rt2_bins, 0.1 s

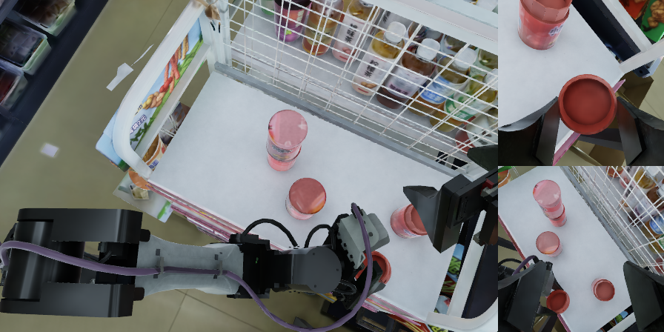R 298 -199 326, 56 66 -51, 77 -63 3, 86. L 199 -219 77, 46 -82 -34, -68 -57 45, 61. Camera 114 -30 732, 26 10 -96, 36 -93 0

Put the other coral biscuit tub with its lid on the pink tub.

0 123 131 125 140 120 125 0 138 139 137 125 141 125 197
